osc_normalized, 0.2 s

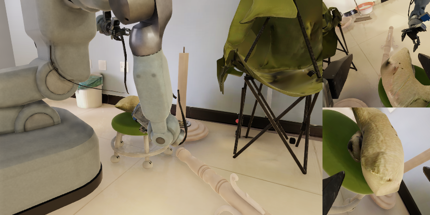R 236 -254 284, 50 85 -16, 56 -17 81, 100. L 366 100 583, -2 -96 -29, -97 8 -21, 84. Camera -324 -976 591, 62 72 -29, 76 -65 1

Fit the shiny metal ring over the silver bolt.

[0.000, -0.001, 0.002, 0.000, 0.000, 0.000, -1.00, 0.000, 0.000, 0.000, 0.000, 0.000, 0.000, -0.65]
